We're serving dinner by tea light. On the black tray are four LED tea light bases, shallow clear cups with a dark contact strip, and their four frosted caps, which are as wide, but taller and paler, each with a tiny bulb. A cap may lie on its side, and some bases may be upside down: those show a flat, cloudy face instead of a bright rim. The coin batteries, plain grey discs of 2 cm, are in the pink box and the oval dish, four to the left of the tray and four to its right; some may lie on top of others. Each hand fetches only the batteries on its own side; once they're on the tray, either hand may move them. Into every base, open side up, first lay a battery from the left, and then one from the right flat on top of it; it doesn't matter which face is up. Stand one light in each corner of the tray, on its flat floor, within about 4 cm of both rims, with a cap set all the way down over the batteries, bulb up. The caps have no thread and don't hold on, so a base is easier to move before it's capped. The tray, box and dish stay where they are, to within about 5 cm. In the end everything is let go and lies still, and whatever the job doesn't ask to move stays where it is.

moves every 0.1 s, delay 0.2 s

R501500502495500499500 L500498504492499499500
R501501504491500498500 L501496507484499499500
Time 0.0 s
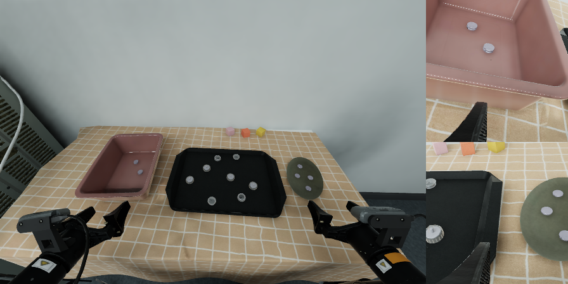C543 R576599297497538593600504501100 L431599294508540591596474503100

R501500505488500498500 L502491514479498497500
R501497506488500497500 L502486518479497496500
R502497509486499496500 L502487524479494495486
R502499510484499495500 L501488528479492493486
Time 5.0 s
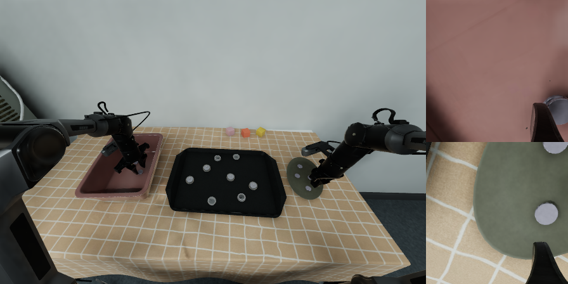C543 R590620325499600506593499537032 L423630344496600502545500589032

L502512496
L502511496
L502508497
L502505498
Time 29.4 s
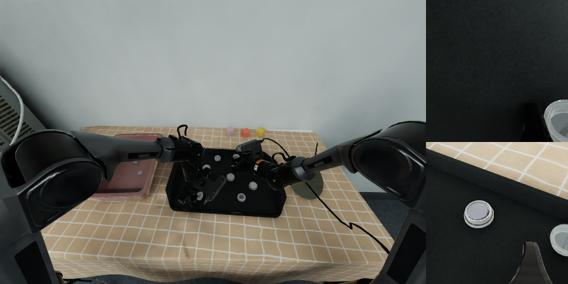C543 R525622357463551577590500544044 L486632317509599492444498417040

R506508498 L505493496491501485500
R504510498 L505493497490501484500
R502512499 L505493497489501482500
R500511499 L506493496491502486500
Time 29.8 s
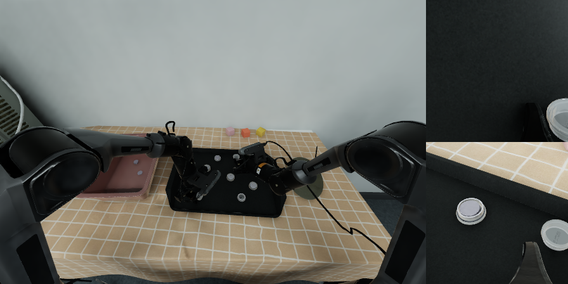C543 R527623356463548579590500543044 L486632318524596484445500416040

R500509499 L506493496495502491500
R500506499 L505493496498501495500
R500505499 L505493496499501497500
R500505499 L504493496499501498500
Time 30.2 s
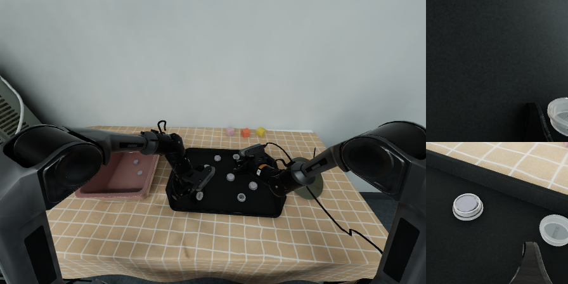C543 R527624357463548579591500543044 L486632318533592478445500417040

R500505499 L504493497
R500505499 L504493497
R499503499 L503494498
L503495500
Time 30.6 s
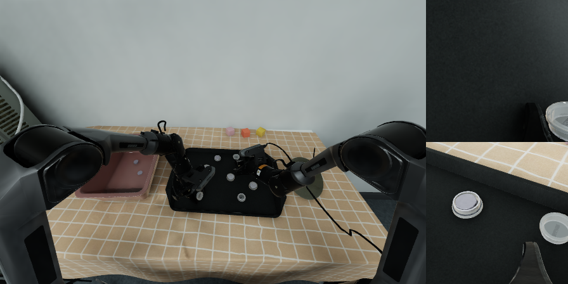C543 R527625356463549579591500542044 L487632317534591477445500417040

L502495501
L502497501
L501498501
L501499501
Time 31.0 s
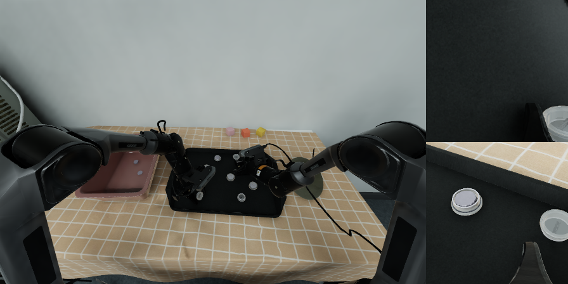C543 R527626356463549579591500542044 L487631316535591477444500417040

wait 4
R497500511501500500500
R494500520
R491499526
R493499524
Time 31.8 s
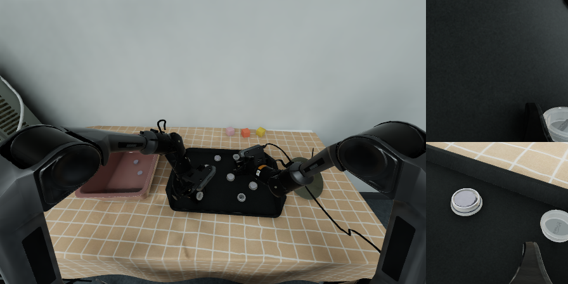C543 R526626359463548579590499543044 L487630316535591477444500417040

R495500519
R498501512
R499505507
R499507505
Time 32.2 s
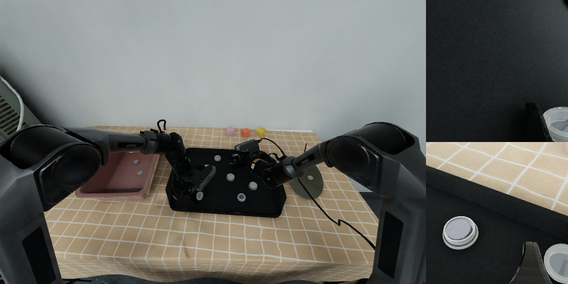C543 R524626365463548580591499542044 L487630316535591477444500417040

R499508505
R499507505
R499506506
R499505506
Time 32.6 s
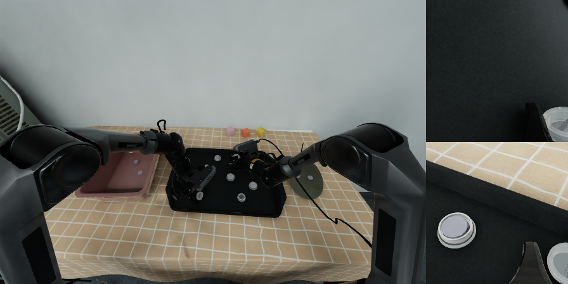C543 R523629366463549579591499543044 L487630316535591477444500417040

R499502505
R500499505
R500497504
R500498503
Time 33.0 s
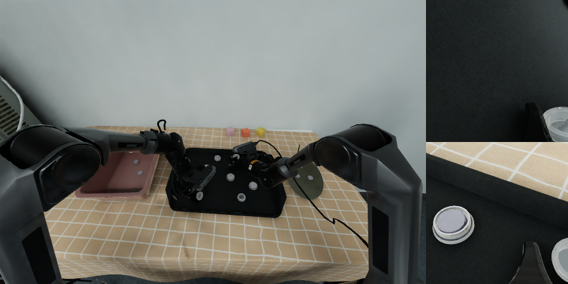C543 R523631366463549579591499543044 L487630316535591477444500417040

R500498503
R500497503
R500498503
R500498502
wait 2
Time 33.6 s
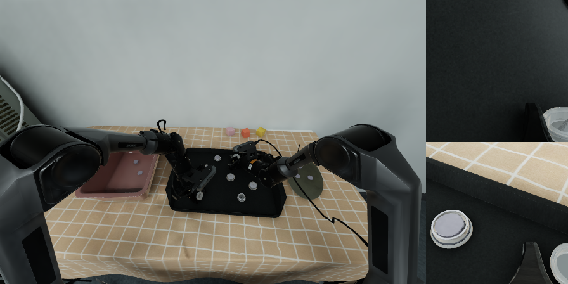C543 R523630367463548579590499543044 L487630316535591477444500417040

R500500500500501500480 L502500499500500499484
R500500500500501500480 L504501497500501499484
R501494499500501500489 L503501497500501500491
R501488498 L502501497
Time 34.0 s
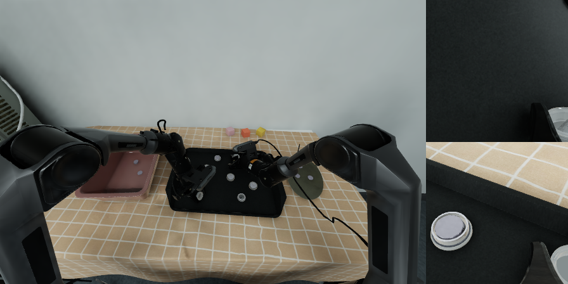C543 R523630367463548579590499543028 L488630316535591477444501417028

R500482495493500497500 L501498500504500506500
R499478492487499494500 L501494502510499511500
R500484487481499492506 L500495503513499516506
R502490485480499491500 L499498503514499518500
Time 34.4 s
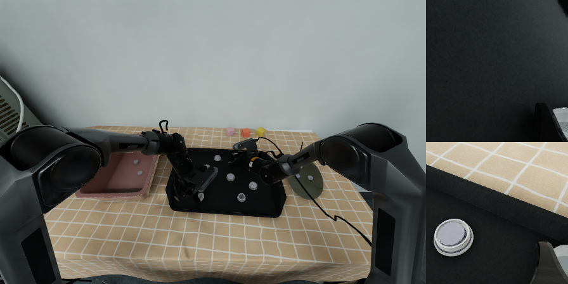C543 R523626367465554577590499543028 L489630316531593480443501418028

R502498482479499491500 L497501502513499519500
R502503480478499490500 L495502501513498520500
R502505480478499489500 L495502502513498520500
R501506480478498489500 L495503503513498520500
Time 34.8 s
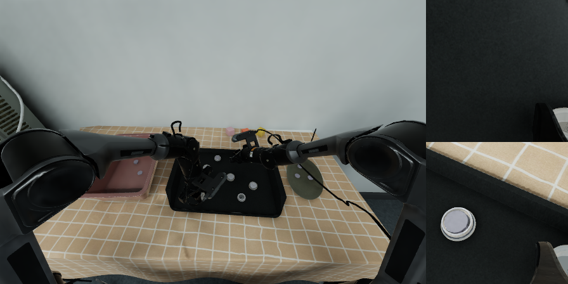C543 R525625363471572563591500542028 L489629315511599493442501418028

R501505481478498490500 L495504503514499520500
R500504481478498491500 L494506502513498521500
R501505480478498490500 L493507501513498522500
R501507479477498490500 L493507502513498522500
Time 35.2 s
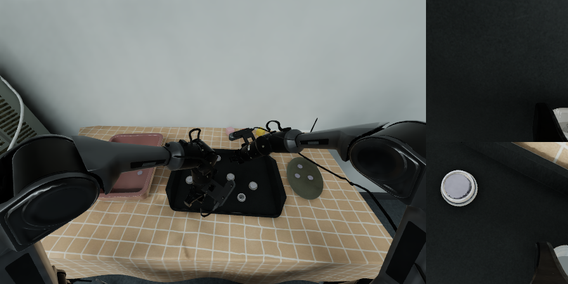C543 R526625359480587545590499544028 L490629316492599509442503418028

R501507478477499490500 L492506502513498522500
R501507478477499490500 L492506503513499521500
R501507478477499489500 L493504503509499515500
R501507478477498489500 L492504503505499510500
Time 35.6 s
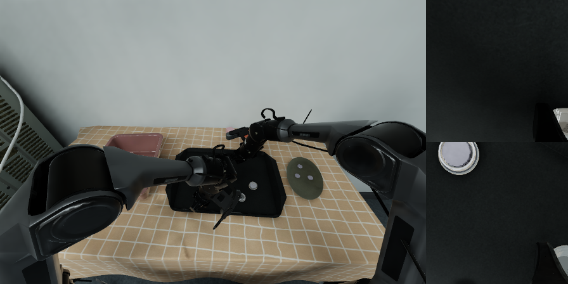C543 R527627355490597523589499545028 L490630316471593523443502418028

R502507477477499489500 L492504503502499506515
R502507478478499490500 L493504502501499504515
R501505481484499492500 L494504501500499504509
R500505486490499496500 L494500502499500502500
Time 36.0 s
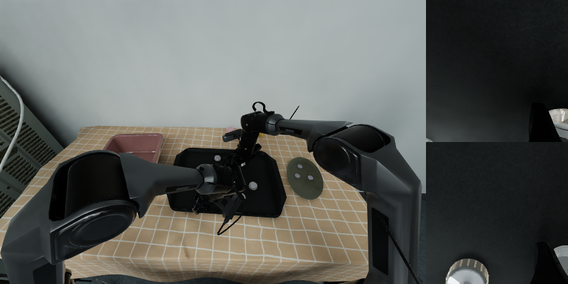C543 R528629351500600501589499546028 L489631316466590526443502418042

R498505490495499498500 L495496502498500500500
R498506494 L496493502498500498500
R497507495 L497490501497500496500
R497506496 L498490500497499496500
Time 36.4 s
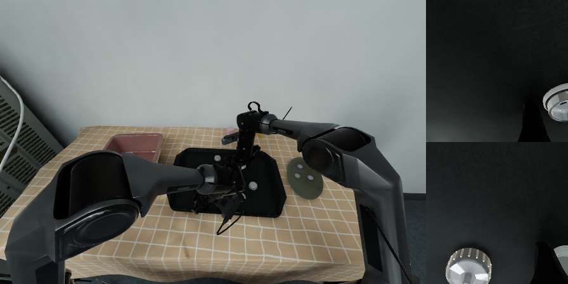C543 R528630349504600495589499546028 L488631316465590526443501418042

R497504496 L498493499497499497500
R497502496 L499496498
R497502496 L499498499
R497502496 L499498499
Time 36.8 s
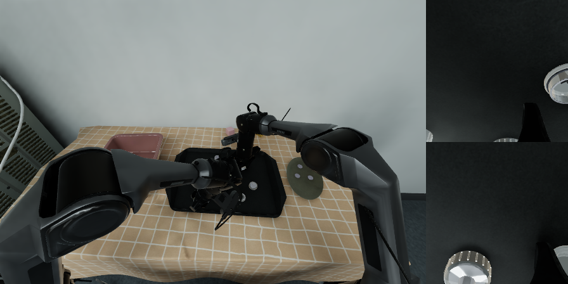C543 R528631349504600494589499546028 L488629317467591523443501418042

R497502496 L499498500
R498502496 L499498500
R498502497 L499498500
R499502497
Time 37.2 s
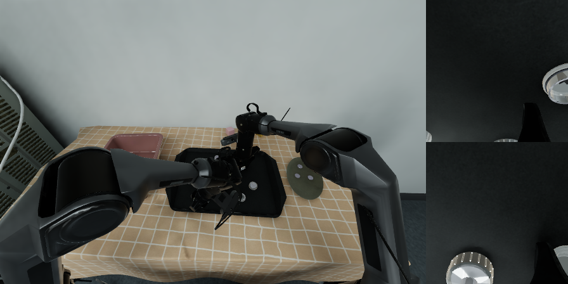C543 R528631349504600494589499547028 L488628317467592523444501417042

R499502497
R500502498
R500502498
R500502498
R500502498
R500502498
R500501498
R500501499
R502501500500501500514 L498487500501500496496
R504501501500501500512 L495474501502499492500
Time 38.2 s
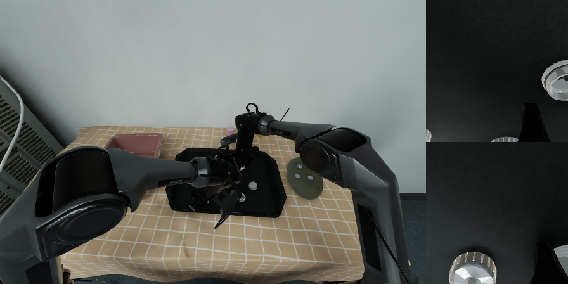C543 R527631349504600494588499547028 L488628317468592523444501417042

R504497502506501503508 L488466504502497490495
R503492504513501507500 L482466508502495489500
R503491504514501508500 L482474508501495491500
R501489507518501509500 L478479510501493492500
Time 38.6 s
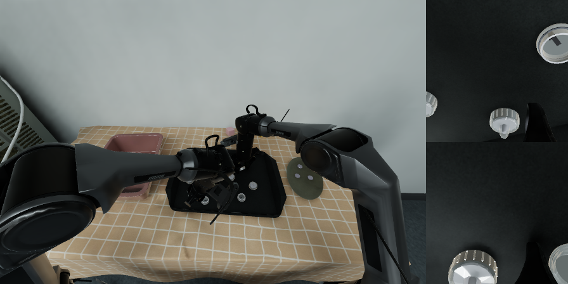C543 R528632347503600497588499547040 L484618318476594524447508416037

R500487509521502511500 L474483512500492492500
R500487511524502513500 L470485513500490492500
R499486512526501513500 L467487515500489492500
R499486512526501513500 L466491516499488492495
